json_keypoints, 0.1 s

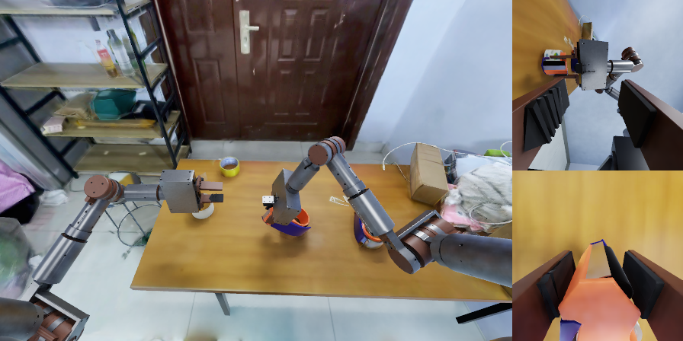R 550 -48 90, 0 37 -93, 100 -1 -1, 43. L 546 108 210, 6 -100 -6, 0 -6 100, 45. Base. Head 0 46. Camera 149 0 714, 69 0 -72, 0 -100 0
{"right": {"points": [550.5, -93.3, 201.3, 518.7, -47.9, 90.3, 581.9, -48.7, 89.8]}, "left": {"points": [538.9, 227.6, 217.4, 545.7, 106.0, 242.6, 545.5, 110.1, 177.3]}, "base": [0.0, 0.0, 0.000], "head": [0.000, 0.798]}

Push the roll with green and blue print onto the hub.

{"right": {"points": [550.0, -66.2, 190.1, 540.0, -36.7, 73.8, 560.0, -36.8, 73.8]}, "left": {"points": [539.2, 227.6, 217.6, 545.9, 106.0, 242.8, 545.6, 110.0, 177.5]}}
